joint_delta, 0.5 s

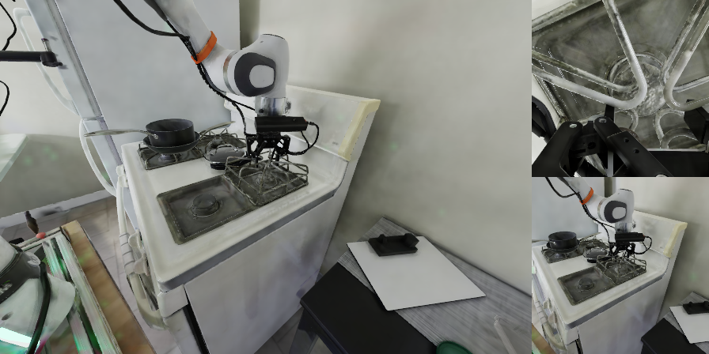R joints 0 20 -8 -116 4 137 -63, 594 -82 59, 0 -1 -100, -79 61 -1, 67. Camera 151 -411 353, 68 51 -53, 62 -78 5

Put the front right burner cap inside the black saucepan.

R493512504506511504489521
